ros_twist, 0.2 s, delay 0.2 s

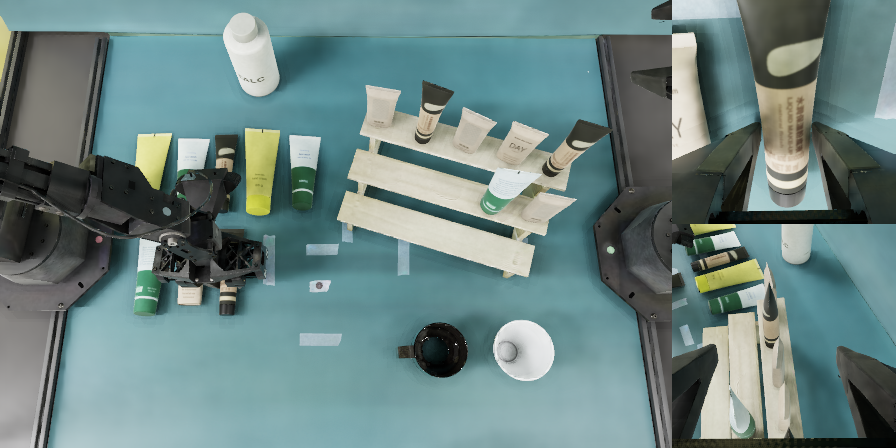R 90 -254 404, 33 80 -50, 92 -39 0, 62. L -52 187 14, -17 -9 -98, 3 -100 9, 27. Camera -173 -2 778, 27 3 -96, 2 -100 -3

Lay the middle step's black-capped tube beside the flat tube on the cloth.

right_twist: {linear: {x: 0.000, y: 0.000, z: 0.000}, angular: {x: 0.00, y: 0.00, z: 0.00}}
right_gripper: {position: 0.062}
left_twist: {linear: {x: 0.000, y: -0.003, z: 0.003}, angular: {x: -0.01, y: 0.01, z: 0.01}}
left_gripper: {position: 0.045}
